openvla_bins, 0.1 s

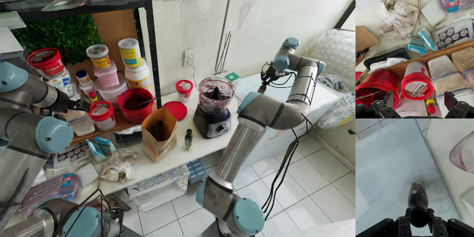R 619 -253 1142, 1 51 86, -100 -4 4, 31. L -416 -33 677, -2 21 98, -100 1 -3, 87. Camera 907, 0 -65 -76

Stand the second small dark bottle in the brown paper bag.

128 128 122 128 127 127 1 128 128 128 128 128 128 254
